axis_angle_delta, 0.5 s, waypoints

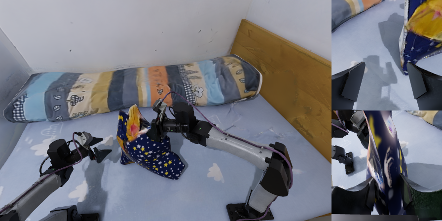R 291 56 275, 27 93 -25, 91 -33 -25, 46. L 311 297 142, 66 -73 -20, -74 -67 -2, 87. Camera -80 -4 812, 68 -4 -73, -5 -100 0

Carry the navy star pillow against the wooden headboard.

right position: 0.3 -2.4 5.1; rotation: 0.86 -0.49 -0.14 5.8; gripper: 0.0
left position: 0.0 0.0 0.0
